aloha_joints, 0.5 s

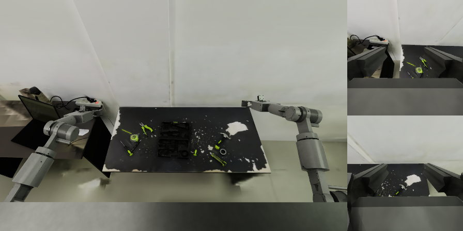R joints 107 -85 -65 -82 13 52 -8, 739 -442 461, 74 1 -67, 0 -100 -1, 73. L joints 77 96 -98 -82 11 44 -17, 704 471 425, 76 -1 -66, 0 -100 2, 74. Torso joints 352. Base. Camera 107 0 1194, 59 0 -81, 0 -100 0
[1.346, 1.678, -1.712, -1.435, 0.184, 0.776, -0.292, 1.00, 1.860, -1.484, -1.130, -1.428, 0.225, 0.913, -0.142, 0.99, 0.352, 0.000, 0.000, 0.000]

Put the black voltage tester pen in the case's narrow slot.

[1.346, 1.678, -1.712, -1.435, 0.184, 0.776, -0.292, 1.00, 1.860, -1.484, -1.130, -1.428, 0.225, 0.913, -0.142, 0.99, 0.352, 0.026, 0.002, 0.000]
